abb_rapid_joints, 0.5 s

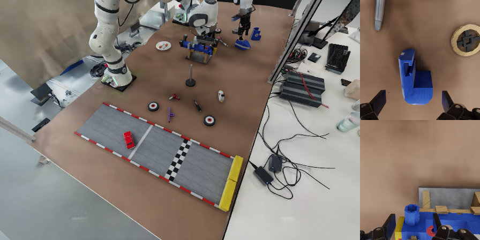R joints 23 26 20 -109 4 143 122, 480 -52 153, -1 25 -97, -99 -10 -2, 62. L joints 21 39 -40 -110 46 149 149, 650 329 93, 24 -7 -97, 26 96 -1, 87. Camera 846 -1128 869, -28 48 -83, 87 49 -2
T_ROB_R: MoveAbsJ [22.6,26.2,20.1,-108.6,3.5,142.5,121.8], vmax, fine, tool0;
T_ROB_R: g_MoveTo 62.1;
T_ROB_L: MoveAbsJ [21.2,39.2,-40.4,-110.0,45.6,149.2,148.9], vmax, fine, tool0;
T_ROB_L: g_MoveTo 87.3;

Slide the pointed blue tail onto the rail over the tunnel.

T_ROB_R: MoveAbsJ [23.1,28.9,20.0,-106.8,4.1,143.5,123.6], vmax, fine, tool0;
T_ROB_R: g_MoveTo 62.3;
T_ROB_L: MoveAbsJ [22.9,39.7,-42.3,-110.2,48.1,148.2,147.4], vmax, fine, tool0;
T_ROB_L: g_MoveTo 87.9;
